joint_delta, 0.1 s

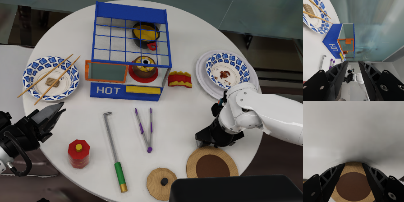R joints -23 -26 -6 -104 139 40 -56, 336 -254 18, 5 0 -100, -1 -100 0, 45. L joints 117 -44 -95 -101 -121 39 -19, 390 191 185, 68 -73 0, 0 -1 100, 24. Camera 5 141 856, 50 -23 -83, -13 -97 19

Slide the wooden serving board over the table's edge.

R494510495485499495496501 L500500500500500500500499
